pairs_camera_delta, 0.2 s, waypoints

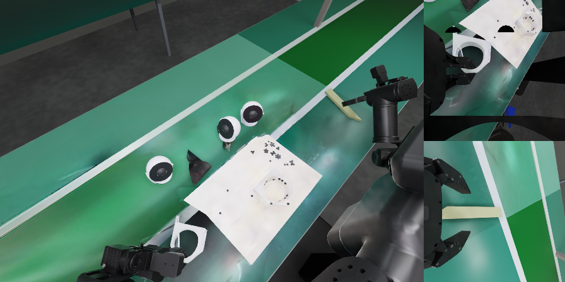R 754 -212 1025, -17 5 98, 94 -29 18, 108. L -101 401 624, 41 46 79, -13 89 -44, 13. Camera 807, 0 -52 -85

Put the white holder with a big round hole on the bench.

R: position x=+0 y=+0 z=-1 rotation rx=+0.2 ry=+0.0 rz=+0.3 | L: position x=+9 y=+6 z=+2 rotation rx=+0.0 ry=+3.0 rz=+4.1 grip=-13
